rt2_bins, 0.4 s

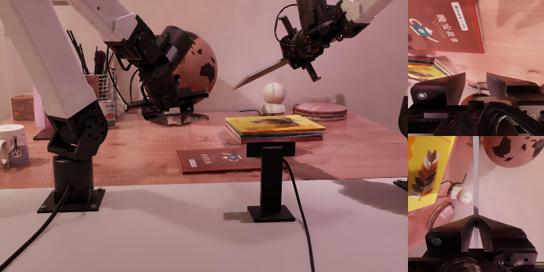R 414 -152 223, 94 11 -33, 25 43 86, 6. L 252 135 100, 69 -20 -69, 12 98 -17, 30. Camera -699 153 296, 97 -8 -24, -9 -100 0

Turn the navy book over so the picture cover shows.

0 138 129 85 156 138 118 255 128 128 128 128 128 128 171
